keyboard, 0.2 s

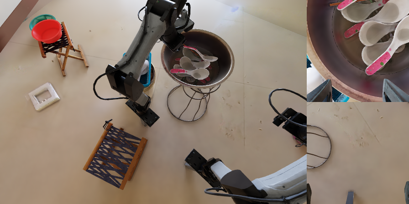R 488 501 91, 32 89 32, 72 -1 -69, 98. L 95 510 467, 32 91 28, 64 1 -77, 55. Camera 1169, 0 94 35, 100 0 0

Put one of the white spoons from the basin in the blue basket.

L> d15 f18 s10 k1 e11 j1 x1
